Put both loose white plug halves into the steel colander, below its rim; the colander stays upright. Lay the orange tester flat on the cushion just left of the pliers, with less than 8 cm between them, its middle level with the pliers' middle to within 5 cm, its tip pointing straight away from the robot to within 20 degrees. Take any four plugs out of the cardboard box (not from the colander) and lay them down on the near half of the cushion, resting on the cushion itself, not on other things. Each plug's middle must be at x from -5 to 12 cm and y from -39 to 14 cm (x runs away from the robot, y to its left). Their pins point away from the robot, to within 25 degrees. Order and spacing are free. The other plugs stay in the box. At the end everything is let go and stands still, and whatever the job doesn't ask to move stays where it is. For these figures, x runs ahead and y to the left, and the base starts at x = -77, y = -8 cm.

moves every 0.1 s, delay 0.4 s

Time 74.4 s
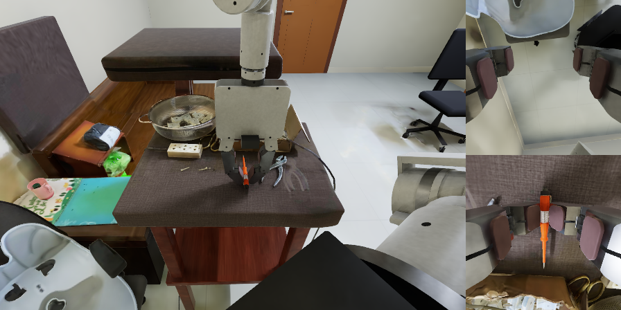C540 R510616362499600499400499502018e576474326 L345625267504600496599495488102e338584229 E465540

Re504502507
R500499500500500500507e504502507
hold
hold
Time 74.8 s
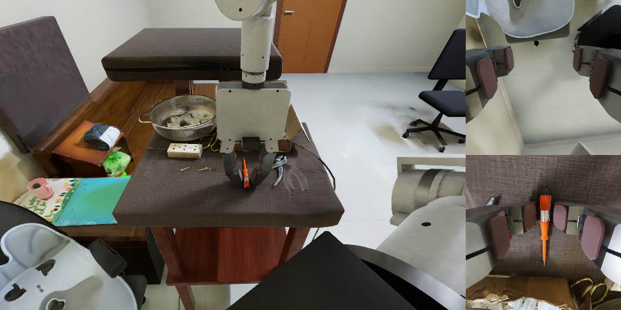C540 R510616361499600499400499502029e578475329 L345625267504600496599495488102e338584229 E465540

hold
R500499501500500500506
hold
hold
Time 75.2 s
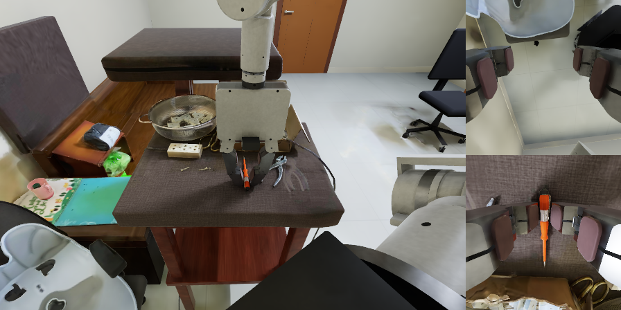C540 R510616361499600499400499502029e578476330 L345625267504600496599495488102e338584229 E465540

hold
R500500500500500500507
hold
hold
